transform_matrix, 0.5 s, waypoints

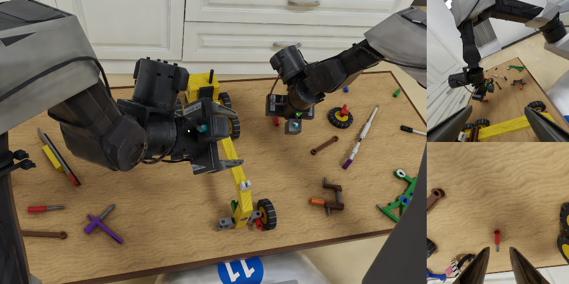R 454 -166 351, 41 -8 -91, 21 98 0, 29. L 273 31 533, 22 -85 -48, -91 0 -42, 76. Camera -39 181 992, 54 -20 -81, -19 -97 12
right matrix: -0.887 0.207 0.413 0.454 0.188 0.978 -0.085 -0.166 -0.422 0.003 -0.907 0.351; gripper: 0.029
left matrix: -0.358 -0.907 0.223 0.273 -0.534 0.003 -0.846 0.031 0.766 -0.422 -0.485 0.533; gripper: 0.076

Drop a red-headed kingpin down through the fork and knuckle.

right matrix: -0.891 0.203 0.407 0.468 0.184 0.979 -0.085 -0.173 -0.416 -0.001 -0.910 0.309
left gripper: 0.077
